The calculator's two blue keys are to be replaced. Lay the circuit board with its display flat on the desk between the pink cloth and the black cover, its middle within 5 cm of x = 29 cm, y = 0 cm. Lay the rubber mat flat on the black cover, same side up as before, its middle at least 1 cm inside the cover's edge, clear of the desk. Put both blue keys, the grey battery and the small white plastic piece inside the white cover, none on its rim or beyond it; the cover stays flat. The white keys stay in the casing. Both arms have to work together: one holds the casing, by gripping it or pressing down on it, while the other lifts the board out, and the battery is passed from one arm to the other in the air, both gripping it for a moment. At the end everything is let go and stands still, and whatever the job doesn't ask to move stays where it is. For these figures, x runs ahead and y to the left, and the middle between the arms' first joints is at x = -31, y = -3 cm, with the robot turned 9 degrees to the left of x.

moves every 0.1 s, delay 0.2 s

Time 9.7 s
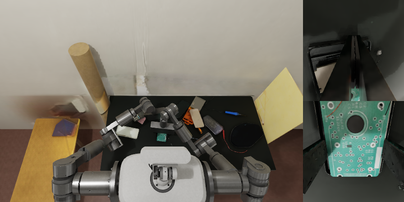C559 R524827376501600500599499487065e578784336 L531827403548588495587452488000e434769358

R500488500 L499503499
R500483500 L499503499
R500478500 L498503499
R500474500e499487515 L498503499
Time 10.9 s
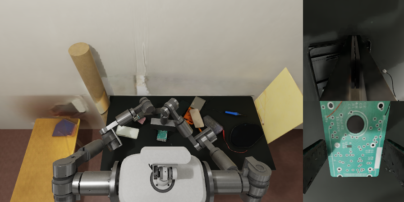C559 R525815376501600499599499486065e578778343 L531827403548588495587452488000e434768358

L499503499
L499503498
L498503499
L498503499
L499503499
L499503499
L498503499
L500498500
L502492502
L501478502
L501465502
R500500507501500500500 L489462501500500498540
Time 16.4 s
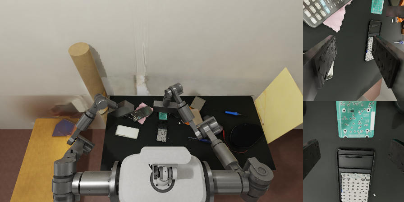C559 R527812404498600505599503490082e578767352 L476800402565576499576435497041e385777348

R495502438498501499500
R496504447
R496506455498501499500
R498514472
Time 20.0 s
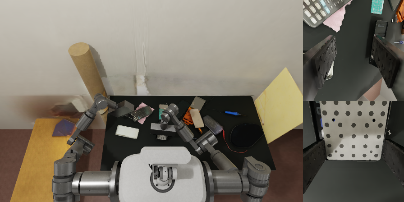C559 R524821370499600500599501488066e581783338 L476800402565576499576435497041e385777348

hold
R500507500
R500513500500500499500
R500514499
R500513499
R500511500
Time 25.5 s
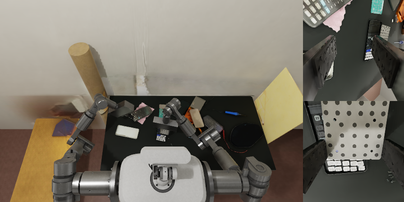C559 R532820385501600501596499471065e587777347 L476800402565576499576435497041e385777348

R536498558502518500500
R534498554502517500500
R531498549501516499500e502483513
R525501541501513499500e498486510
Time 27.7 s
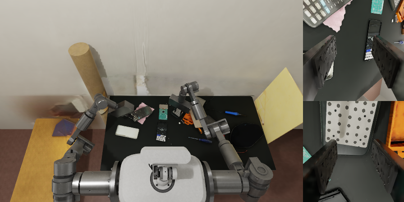C559 R558817419501600505590501457040e597769356 L476800402565576499576435497041e385777348

R515501477499466501500
R515501477499465500500
R515501477498465499500
R514501479498467499500
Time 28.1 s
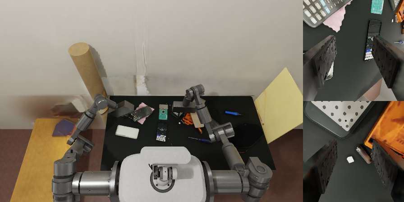C559 R564817410499600503600501508040e606774353 L476800402565576499576435497041e385777348

R513502481499470500500e516509492
R511507486499477500500e510510490
R507511489499484500500
R503510494500493500500
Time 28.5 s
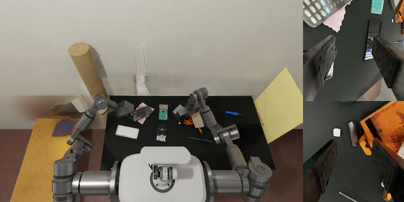C559 R569818402499600501586501551040e613777351 L476800402565576499576435497041e385777348

R501509498
R500505500
hold
hold
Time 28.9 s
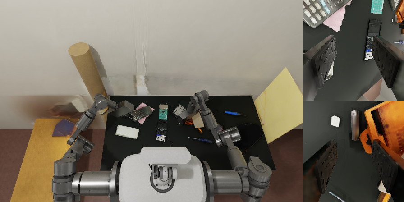C559 R570822400499600500583501556040e615779349 L476800402565576499576435497041e385777348

hold
R501505500500500500478
R501511499500500499478
R501514499500500499494
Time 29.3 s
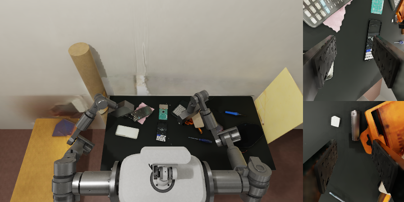C559 R570822400499600501583501556024e615779348 L476800402565576499576435497041e385777348

R501514499
R500511499
R500508499
R500504500500499500488
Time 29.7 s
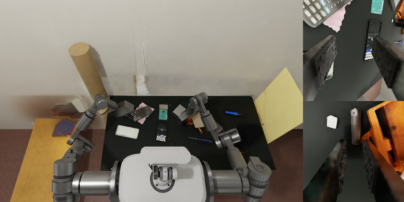C559 R570827400499600501583500556018e615781347 L476800402565576499576435497041e385777348

R500501500500499500488
hold
hold
hold
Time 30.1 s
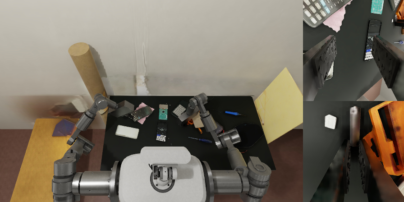C559 R570828400500600501582500557009e615781346 L476800402565576499576435497041e385777348

R500497500
R500493500
R500485500
R500478500e492495505
R500481501e492496504
R499486500
R500493500
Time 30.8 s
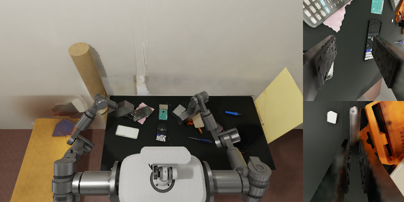C559 R570822399500600500583500556009e614780348 L476800402565576499576435497041e385777348

R500498500
hold
hold
R494498499498503503500
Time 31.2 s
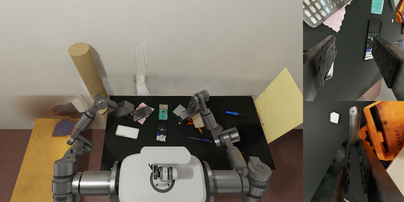C559 R571820399500600500582500557009e613779348 L476800402565576499576435497041e385777348

R488497497496505506500
R474494493493510513500 L507500499500500498500
R463492490490515518500 L514500498
R455490487488517523500 L530501497499500496500
R451489487489518526500 L544501496499500494500
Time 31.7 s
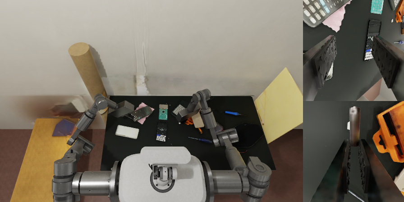C559 R561817397482598493588519543009e609781347 L478800402566575499575434497041e388778348

R451489487491518527500 L557501494500500492500
R452489487493518527500 L564501493500500491500
R458490488495516523500 L563501492500500491500
R463492489497514520500e476522459 L558502493500500492500e545514490
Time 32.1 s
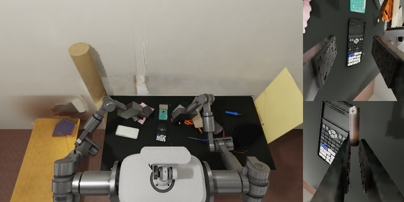C559 R541812393444582491581557514009e601787337 L500801400574567499567426498041e400782346

R471493492499511517500e479517464 L548508495500500494500e539511490
R477495493499509514500 L541512496499500496500
R485497496499506509500 L529515498
R490499497499504505500 L523514499
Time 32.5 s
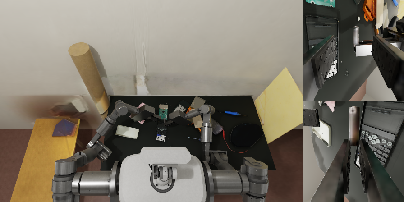C559 R528809390424565501565576500009e593795324 L521804398579561498561421499041e414787343

R496499498 L514510500
L509506499
L504503500500500500466e497498504
Re505501501 L501501500500500500466e495497504
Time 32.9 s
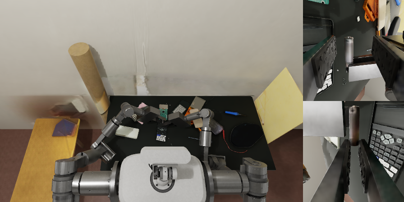C559 R526809389421562503562579498009e591797319 L527808398580560498560420499041e419788342

Re505501501 L499501500500500500485
hold
hold
hold
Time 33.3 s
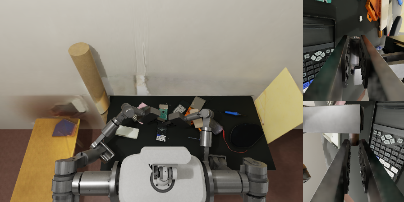C559 R526809389421562503561579497009e592797319 L527810397579561498561421499009e418787342

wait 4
R500500500500500500532
R501499500500500500532
R507495500500500500517 L496498500
R511491500 L491495500501501501500
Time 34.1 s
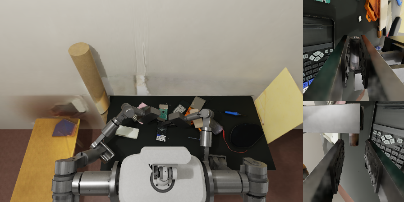C559 R526809389421562503561579497040e593797320 L528809397580560498560420499010e417787343

R523491504501497493500 L478494499500501505500e482492510
R533492507501495486500 L467495497500502508500e478489513
R539501515502492476500 L453501496500504515500
R539512519502488468500 L443506494500504521500
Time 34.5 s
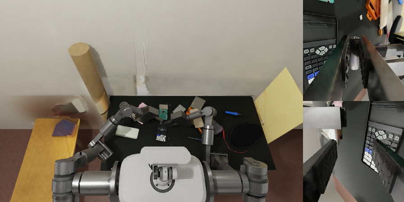C559 R534805389427569500569573500040e596793327 L520806397576565497565424498010e412784346

R539513522504487465500 L436507494501505523500
R539512522506488465500 L433507493501506524500
R536515520507489467500 L431507493501506525500
R534517519508489470500 L431507493501506525500e485482513
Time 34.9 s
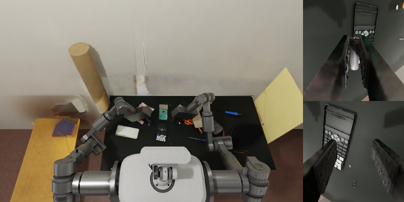C559 R550811397469595495593531518040e602782344 L495810393551586492585449492010e403777353

R522519512505493481500 L434507493502506523500e488487508
R511520506503497491500 L439506493502506522500
R504516502501499497500 L447507494502505519500
R501511500 L454507495502504516500
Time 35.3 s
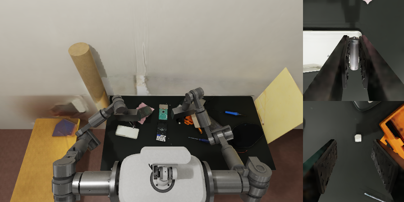C559 R560818402499600501596501529040e603777350 L467813390518598491597481483010e396770358

R500505500 L469512497501503511500e498508494
Re494503496 L481517499501502507500e503514490
Re494503496 L493515498
L498511499
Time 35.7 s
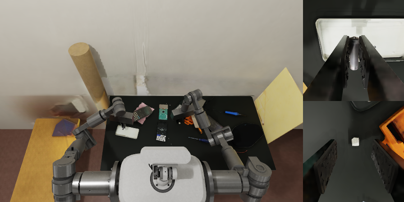C559 R561821403500600501596500529040e603778349 L454817389501600494598498478010e393769358

L499505500
Le503505496
Le503505497
hold
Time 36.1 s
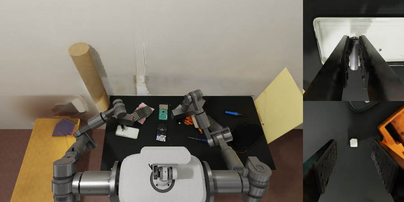C559 R560821403499600501596500529040e602779348 L452820389499600494598499478010e394772356

hold
hold
R500506499500500500487 L498506499
R500512498500499500487 L497511498
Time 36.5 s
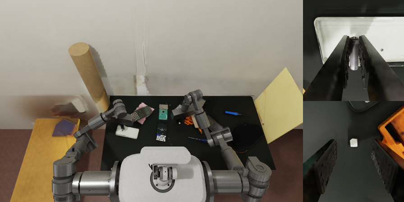C559 R560821403499600501596500529040e602779348 L453820389499600494598499478010e394773356

R500515498500499500495 L497514498
R501515499 L498515499e503512489
R501512499 L499512499e505512490
R500509500 L500509499
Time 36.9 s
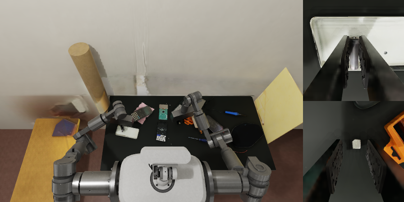C559 R560827402499600501595501530027e602781346 L451825389499600494597499478010e394775354

R500505500500500500481 L500504500500500500518
R500502500500500500481 L500500500500500500518
L500496500500500500507
L500494500e506503498
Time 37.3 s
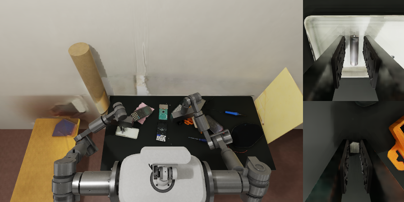C559 R560829402499600501595501530010e602782345 L451828388499600494597499478027e395777352

L500487500e507501500
L501481500
R500496500 L500483500
R500492500 L500486501
